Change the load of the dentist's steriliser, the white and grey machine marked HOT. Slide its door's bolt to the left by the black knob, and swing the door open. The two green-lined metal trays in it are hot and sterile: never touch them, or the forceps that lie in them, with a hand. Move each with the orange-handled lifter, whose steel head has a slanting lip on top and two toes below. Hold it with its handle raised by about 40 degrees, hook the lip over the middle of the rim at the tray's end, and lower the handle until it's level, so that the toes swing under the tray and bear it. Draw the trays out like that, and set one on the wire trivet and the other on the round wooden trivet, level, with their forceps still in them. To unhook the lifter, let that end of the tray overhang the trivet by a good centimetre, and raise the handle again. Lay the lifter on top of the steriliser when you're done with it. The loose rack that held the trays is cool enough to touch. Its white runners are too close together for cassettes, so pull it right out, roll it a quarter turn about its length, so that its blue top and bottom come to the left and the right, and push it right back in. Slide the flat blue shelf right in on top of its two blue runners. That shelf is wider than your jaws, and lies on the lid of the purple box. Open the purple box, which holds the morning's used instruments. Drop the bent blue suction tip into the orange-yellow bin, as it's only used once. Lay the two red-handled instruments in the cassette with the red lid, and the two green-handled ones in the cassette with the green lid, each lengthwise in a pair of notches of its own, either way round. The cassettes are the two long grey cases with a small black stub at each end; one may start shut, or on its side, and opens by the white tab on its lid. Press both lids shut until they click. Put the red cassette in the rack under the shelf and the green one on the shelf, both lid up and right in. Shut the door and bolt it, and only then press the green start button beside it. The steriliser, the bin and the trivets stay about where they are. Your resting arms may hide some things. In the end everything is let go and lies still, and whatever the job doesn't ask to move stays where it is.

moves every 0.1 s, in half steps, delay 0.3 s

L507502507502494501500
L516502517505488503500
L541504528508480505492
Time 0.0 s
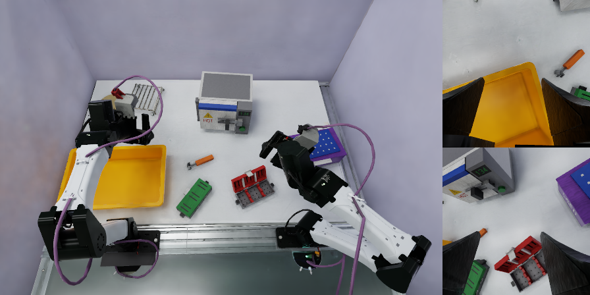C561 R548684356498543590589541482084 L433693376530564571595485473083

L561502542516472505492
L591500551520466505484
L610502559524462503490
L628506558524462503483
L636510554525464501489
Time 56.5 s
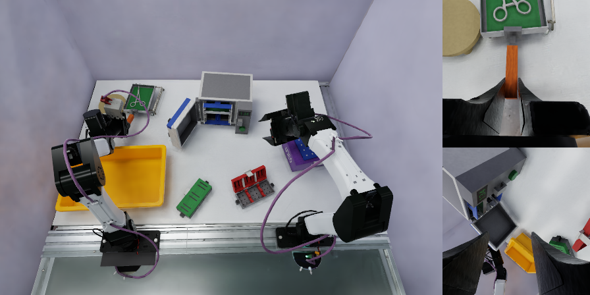C561 R541689378476579556524561424058 L404722407517544588598500480016

L502504497
L502504497
L501502498
L501504498
L501504498
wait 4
L500506496494500501490
L500508493490500501490
L500508493483500501490
L497502493479498503490
L498500492472498506490
L497500486467498508490
L493498484463496510490
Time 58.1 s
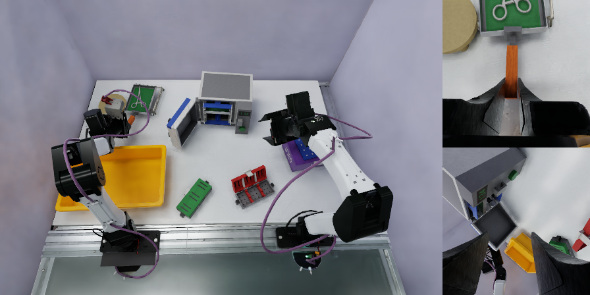C561 R541689378476579556524561424058 L405723406519547586598498479016

L491496480462496512490
L489496479460494511490
L488496481460494511490
L487498483459494512490
L487500483459496512490
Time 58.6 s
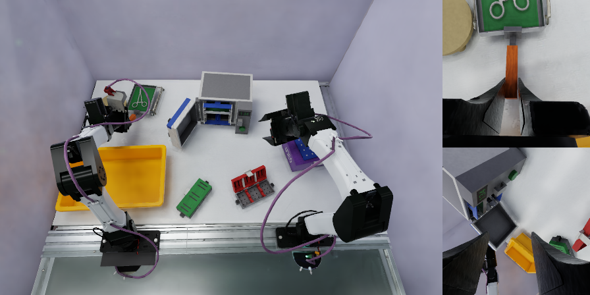C561 R541689378476579556524561424058 L407720407519560578598497478016

L488500481457496513490
L489498479457496513490
L488496481459496512490
L488496478459496512490
L488496478462496512490
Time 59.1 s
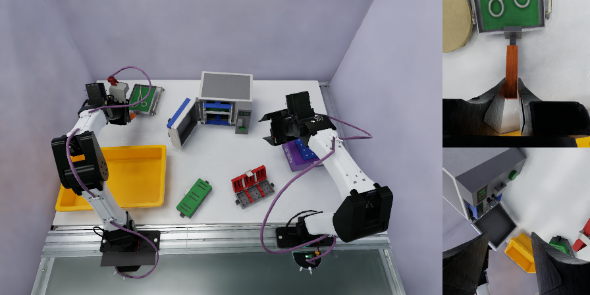C561 R541689378476579556524561424058 L407716409516574565598497479016

L488494481464498513490
L488494481469498512490
L489496484475498510490
L489498484480498509490
L487500487485498509490
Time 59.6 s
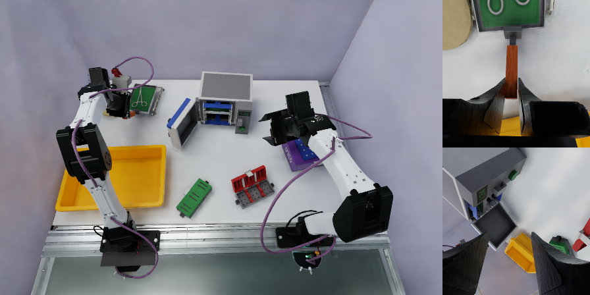C561 R541689378476579556524561424058 L407713411514585551598497479016

L488504485488498509490
L486504484490498508490
L486506484490498508490
L486504484490498508490
L488504485490498508490
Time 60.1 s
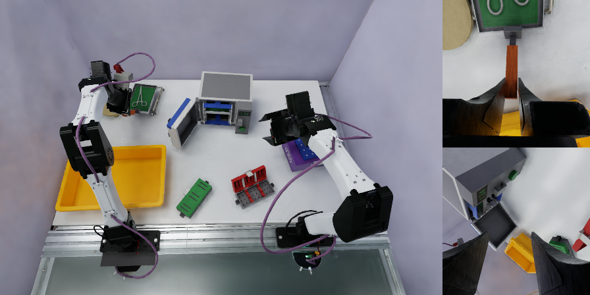C561 R541689378476579556524561424058 L407712412513588546598497479016

L486506484491498506490
L488506485493498507490
L491506488495498504490
L498504492
L499504494
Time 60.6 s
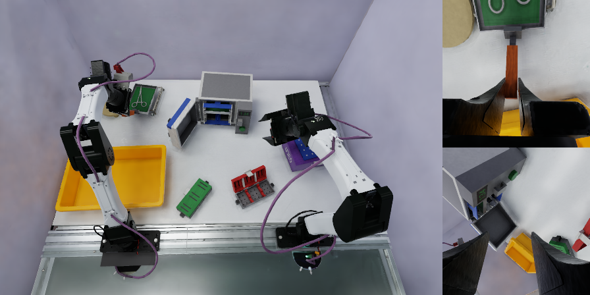C561 R541689378476579556524561424058 L407711411511589544598499479016

L502502497
hold
hold
hold
hold
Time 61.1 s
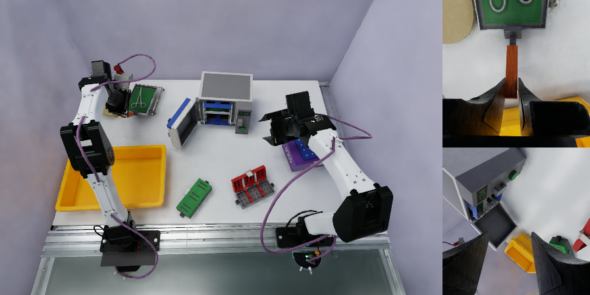C561 R541689378476579556524561424058 L406712410509590543598500480016

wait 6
L499486502504500500490
L502474501506500501490
L503452499511500502490
L504430498517500503490
L512408489518498504490
L522394480520496503490
L548392461515492502490
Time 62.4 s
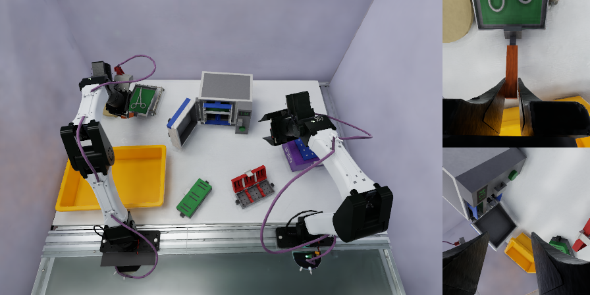C561 R541689378476579556524561424058 L406712410509590543598500480016

L571398443507486500490
L596404425500484500490
L607402418498480499490
L613402417498478499490
L613400417498476499490
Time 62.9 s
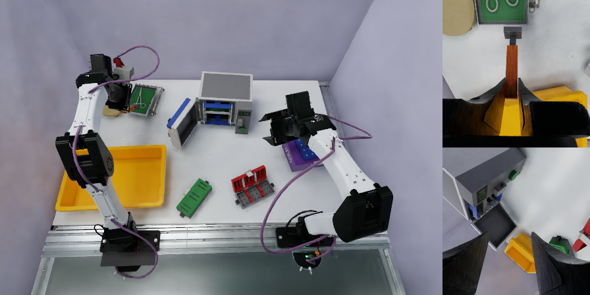C561 R541689378476579556524561424058 L414696404507586550598503480016

L614398430502474501490
L615396440504472500490
L623410449510472499490
L628430457510472499490
L638470475509472496490
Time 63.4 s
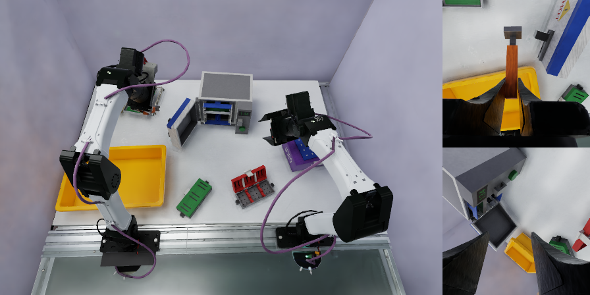C561 R541689378476579556524561424058 L441679391506587548598502483016

L648500493509472496490
L647534506510474495490
L646548515512476491490
L622556519512480491490
L606558526515482491490
